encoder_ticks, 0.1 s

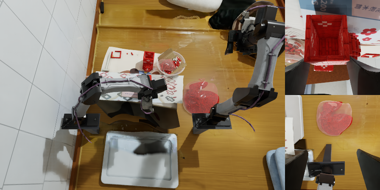R joints -12 85 110 -88 -6 -9, 271 -445 304, 46 1 -89, -1 -100 -2, 87. L joints -76 121 98 -60 -22 102, 199 -5 85, 39 -2 -92, -5 100 -5, 63. Camera -240 6 991, 38 2 -92, 0 -100 -2
1912,3017,3304,1047,1982,1941,87,1182,3430,3168,1368,1801,3207,63

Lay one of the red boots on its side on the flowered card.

1912,3017,3304,1047,1982,1941,87,1171,3452,3153,1386,1750,3225,45
